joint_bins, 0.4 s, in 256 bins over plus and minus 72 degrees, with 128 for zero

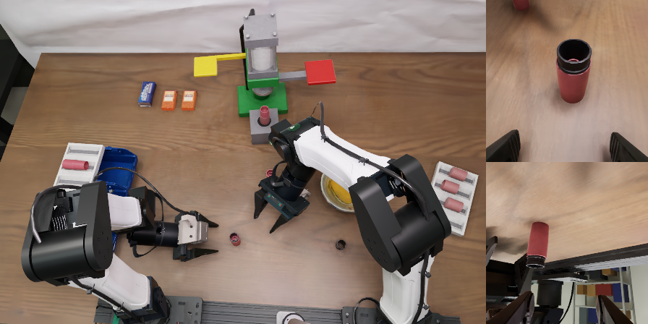R joints 33 116 79 -69 -43 67, 199 17 96, -54 45 -71, -64 -77 0, 45. L joints 13 100 23 -27 58 106, 171 144 24, 8 -85 -52, -100 -9 0, 58. Camera -6 -4 856, 41 10 -90, 6 -100 -8

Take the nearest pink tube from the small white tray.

92 110 107 128 141 127 94 128 128 128 128 128 128 158
